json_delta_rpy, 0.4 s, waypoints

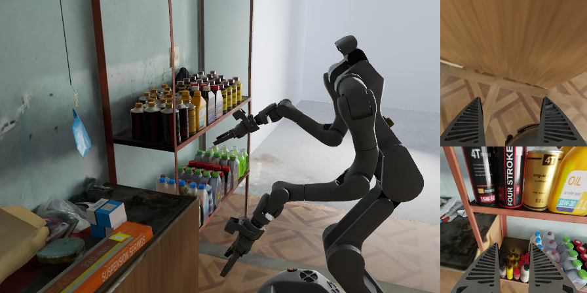R 563 -407 -6, 85 -9 -52, -9 -100 2, 63. L 447 216 -322, 51 -2 -86, -1 -100 2, 119. Base. Camera 281 1614 706, 12 -93 -34, -99 -13 0

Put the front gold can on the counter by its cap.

{"right": {"position": {"x": 57.5, "y": -59.4, "z": 115.3}, "rotation": {"roll": -0.6, "pitch": -10.4, "yaw": -1.4}, "grip": 0.48}, "base": {"forward": -0.1, "left": -0.1, "turn_left": 0.0}}
